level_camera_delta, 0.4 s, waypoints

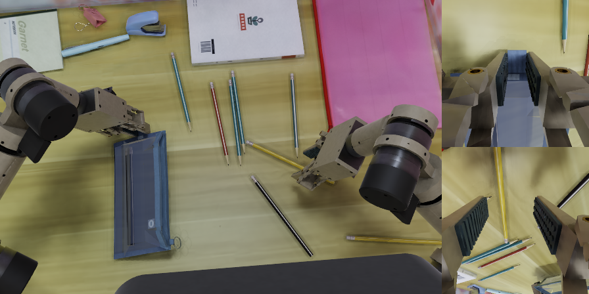R 154 843 270, -26 96 13, -46 0 -89, 43. L -157 859 347, 39 91 14, 91 -40 8, 17. Camera 901, 0 94 34, 100 0 0

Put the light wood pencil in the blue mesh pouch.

R548504491500500500501 L500500500500500500483
